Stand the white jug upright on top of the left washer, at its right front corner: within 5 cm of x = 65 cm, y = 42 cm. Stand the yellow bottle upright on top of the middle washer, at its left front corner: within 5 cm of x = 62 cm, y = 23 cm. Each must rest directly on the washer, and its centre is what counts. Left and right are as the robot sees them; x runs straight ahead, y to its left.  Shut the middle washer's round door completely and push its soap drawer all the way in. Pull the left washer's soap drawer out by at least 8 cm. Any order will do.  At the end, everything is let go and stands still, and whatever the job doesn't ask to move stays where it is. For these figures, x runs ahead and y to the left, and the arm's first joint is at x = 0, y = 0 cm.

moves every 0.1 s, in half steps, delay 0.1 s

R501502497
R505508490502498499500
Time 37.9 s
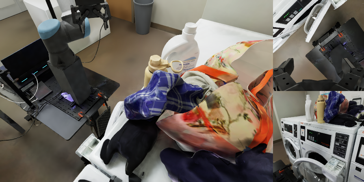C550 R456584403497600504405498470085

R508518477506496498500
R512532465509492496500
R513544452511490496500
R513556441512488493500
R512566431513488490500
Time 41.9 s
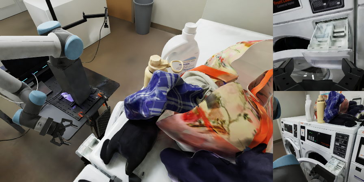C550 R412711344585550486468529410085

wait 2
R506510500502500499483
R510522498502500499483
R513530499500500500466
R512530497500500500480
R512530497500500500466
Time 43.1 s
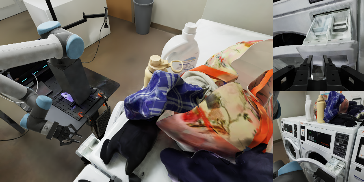C550 R416721343586550486468530410017

R525518488501498502485
R528512485
R529506482
R529504482
R529502482
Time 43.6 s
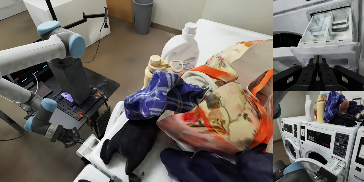C550 R422724341585550486468530410001

R529502482
R529502482
R529502482
R529502482
R529502482
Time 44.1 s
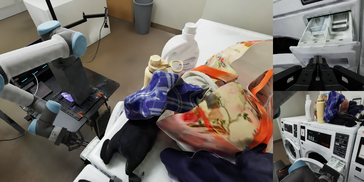C550 R428724337585550486468530410001

R529502482
R529502482
R529502482
R529502482
R529502482
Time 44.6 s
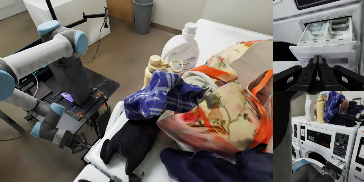C550 R434725333585550486468530410001

R528502483
R524502484
R521500487
R516500492
R512500493
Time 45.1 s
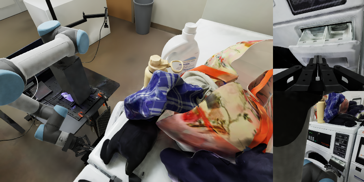C550 R439725329585550486468530410001

R509500494
R507500497
R506500498
hold
hold
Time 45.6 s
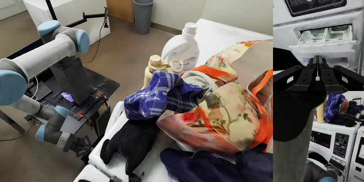C550 R440725329585550486468530410001

hold
R499500503
R493500505
R485490512
R479478517
R473458525
R472446528
R481460518
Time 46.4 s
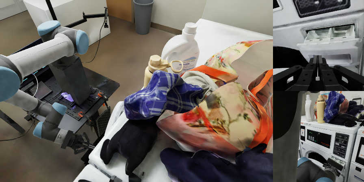C550 R437722332586550487468530410001

R490482506
R497498497
hold
hold
R497498497
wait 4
R507514523498494505499
R523548579496480517499
R536582651492460529499
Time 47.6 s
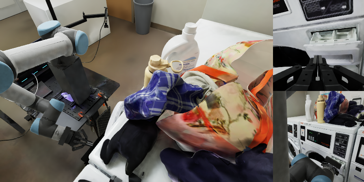C550 R436718336585552488470528409001

R539596697491446538499
R527582696490444536499
R515552642494460524499
R506524571497480510499
R504506522
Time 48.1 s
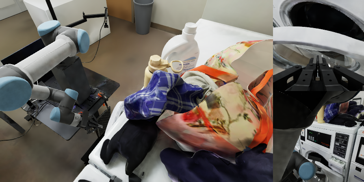C550 R441734371570570511497518402001

R504502505
R504502505
R504502505
R502502506
R501500504
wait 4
R506504500
R514508497
R517512495
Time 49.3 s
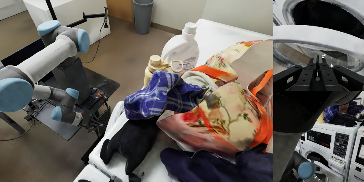C550 R442735373570571512498518402001

R517512495
R516508496
R517504493
R515500494
R513500495
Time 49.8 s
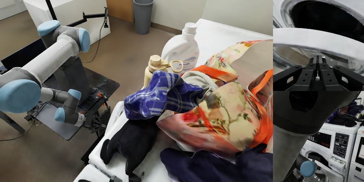C550 R446737372570571512498518402001

R511500496
R510502494
R513502495
R513500495
R516500496
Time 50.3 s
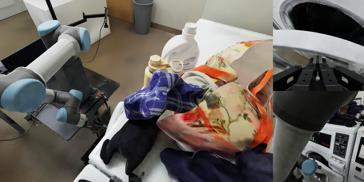C550 R448737372570571512498518402001

R517500493
R520500492
R522500491
R524500490
R524500490
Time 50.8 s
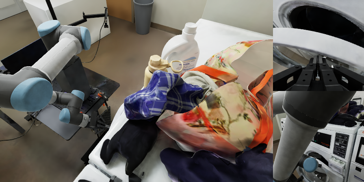C550 R453737371570571512498519402001

R523500489
R523500489
R523500489
R523500489
R523500487
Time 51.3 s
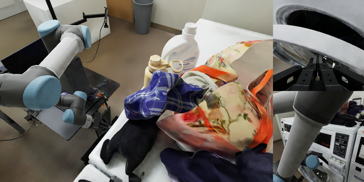C550 R458737370570571512498519402001

R523498487
R522498485
R522498485
R521498483
R521498483
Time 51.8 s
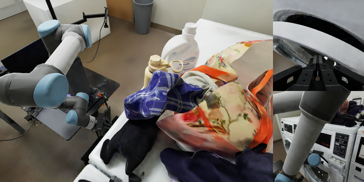C550 R463737368570571512498519402001

R519496484
R518496485
R514496486
R511498485
R508496488
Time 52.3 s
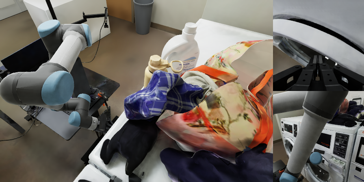C550 R466737367570571512498519402001

R506496489
R503496490
R503498490
R502496493
R502496493
R500496494
R500498494
R497498497
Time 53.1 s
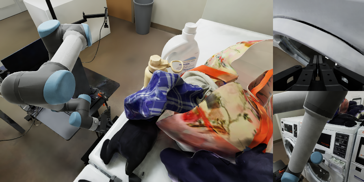C550 R467737366570571512498519402001

R494498500
R487488505
R483478511
R480460514
R481450516
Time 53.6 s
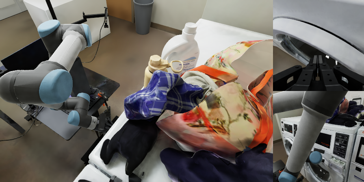C550 R465734367570570512498518402001

R487462510
R493484503
hold
hold
R517476521498504516499
R537452544493510531499
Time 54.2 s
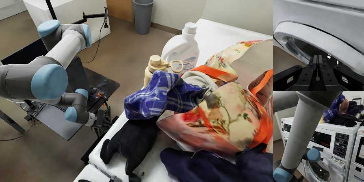C550 R464729369569571512498518402001

R552432561490514540499
R552432561489514539499
R553430563489512539499
R554428567489514537499
R554424571487516527499
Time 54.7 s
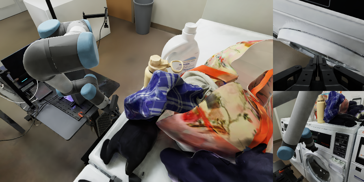C550 R475714381546589500485508401001

R550420577486518514499
R543420582485520495499
R537418584483522485499
R532422582483524474499
R528422583484522470499
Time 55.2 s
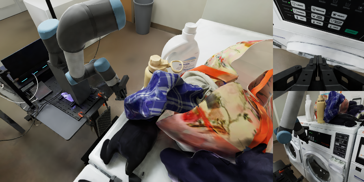C550 R485696399543589482469496405001

R526426582483522468499
R527426584483522468499
R526426582483522468499
R524426583483522468499
R524426583484522470499
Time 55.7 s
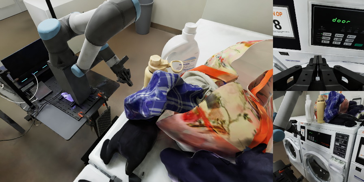C550 R492678417559571462452494413001

R526424582484522470499
R528422582483522468499
R528422582482522466499
R528422582482522466499
R528422582483520468499
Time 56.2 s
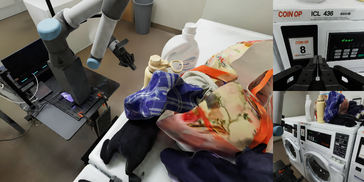C550 R498661435566549443436497423001

R517450554489512478499
R507478523496506491499
hold
hold
hold
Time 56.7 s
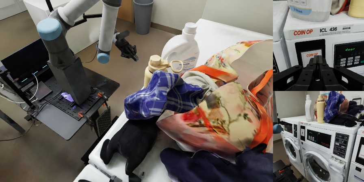C550 R501652444566538435430500428001

hold
R505506502
R524526512500496500499
R551552525499490498499
R576582541499484496499
R594606553499482496499
R602628563496478495499
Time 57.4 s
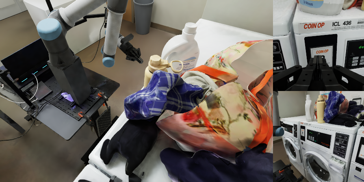C550 R511662448571536439435501424001

R601642570496476495499
R592654576495474493499
R581658580495474493499
R566658580495474493499
R550650577495474493499
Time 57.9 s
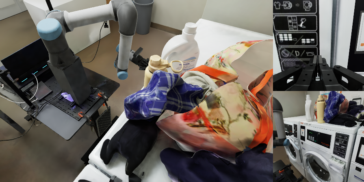C550 R532695464583530453450502414001

R534640570495476493499
R520624563493480494499
R509602550493484494499
R502576538496486495499
R499548524499490496499
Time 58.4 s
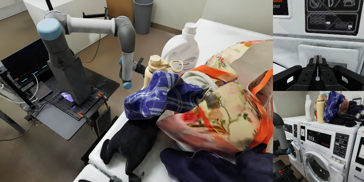C550 R539722478591524465464500407001

R497524514
R498508505
R496504501
R496504501
R498504501
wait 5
R507506495495502487499
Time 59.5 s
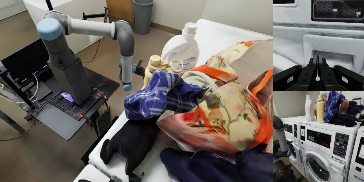C550 R539727480592522468467500406001

R512514491489506472499
R516520487485508463499
R516520485485508463499
R516518485486506465499
R514516486487506466499
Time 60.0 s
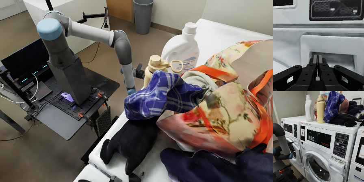C550 R542730478593499463463500407001

R509512490490504476499
R511506489493504483499
R515504488496502489499
R518502486496502491499
R511502489498502494499
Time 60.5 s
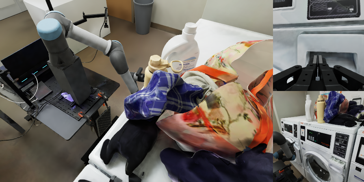C550 R545732476590481462461500408001

R510500492
R510498492
R513498490
R510498492
R510498494
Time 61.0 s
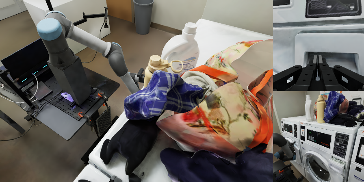C550 R547732475590479461460500408001

R510498494
R510498494
R508498493
R507498495
R507498495
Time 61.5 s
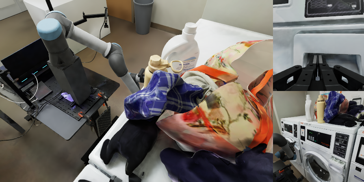C550 R549732474590479461460500408001

R509498494
R507498495
R507498495
R505498496
R507498495
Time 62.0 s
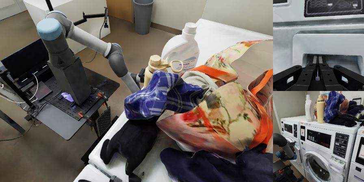C550 R550732473590479461460500408001

R507498495
R507498495
R504496494
R503492497
R503490497
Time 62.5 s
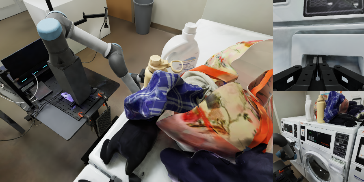C550 R551732473590479461460500408001

R504488499
R504490499
R504492499
R504492499
R504494499
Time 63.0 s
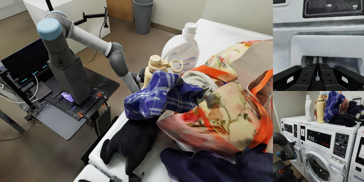C550 R551731472590480461460500408001

R504494499
R504494499
R504496499
R504494499
R504494499
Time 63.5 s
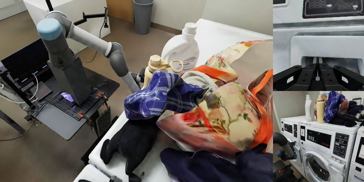C550 R551731472590480461460500408001

R502496499
R504492499
R502496499
R504492499
R503492501
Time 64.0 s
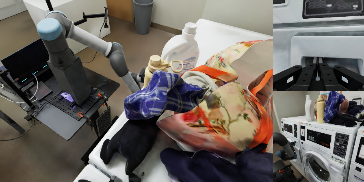C550 R551731472590480461460500408001

R502490499
R500500500
R500500500
R507508495
R507506495
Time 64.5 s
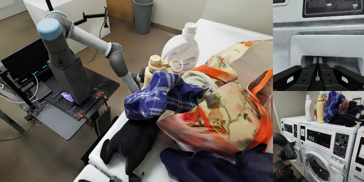C550 R551731472590479461460500408001

R501510497
R502510495
R503508497
R501506497
R505510496
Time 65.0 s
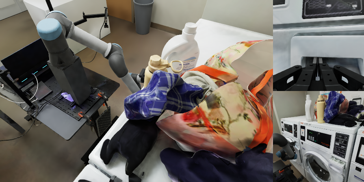C550 R551731472590478461460501408001

R499508498
R505510496
R499510496
R505510496
R505508496
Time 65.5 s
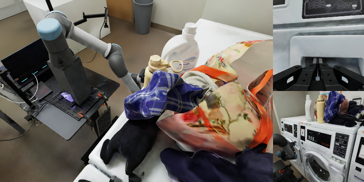C550 R551731472590478461460501408001

R502506499
R506508498
R501510497
R507510495
R505508496
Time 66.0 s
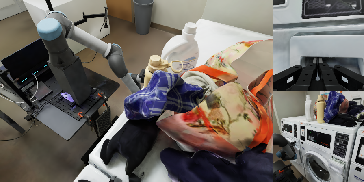C550 R551731472589478461461501408001

R502506499
R506508498
R502508499
R506510498
R501508497
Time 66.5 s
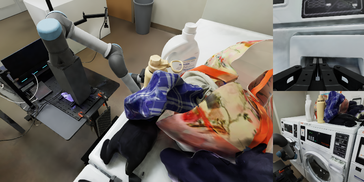C550 R551731472590478461461501408001

R507510495
R503508497
R501506497
R505508496
R499508498
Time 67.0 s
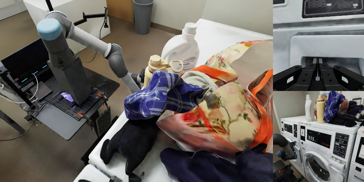C550 R551731472590478461461501408001

R504510494
R499510496
R504510494
R503508497
R502506499
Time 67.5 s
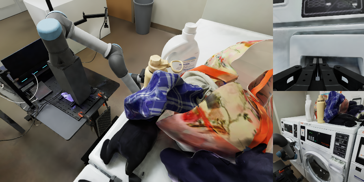C550 R551731472590478461461501408001

R505508496
R499508498
R505510496
R499510498
R505510496
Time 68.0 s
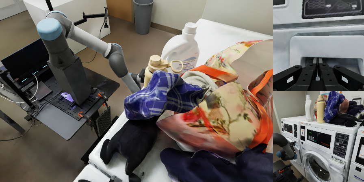C550 R551731472590478461461501408001

R499510498
R505510496
R501508497
R505510496
R505508496
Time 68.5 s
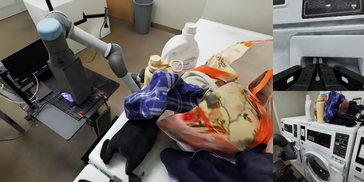C550 R551731472590478461461501408001

R502506499
R506508498
R499510498
R506510498
R505508496
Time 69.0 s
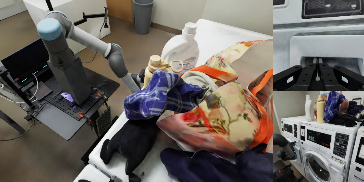C550 R551731472590478461460501408001

R502504499
R506508500
R502508499
R508510499
R506508498
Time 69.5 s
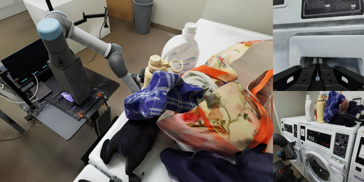C550 R551731472589478461460501408001

R502508499
R506508500
R504510499
R507510497
R506508498
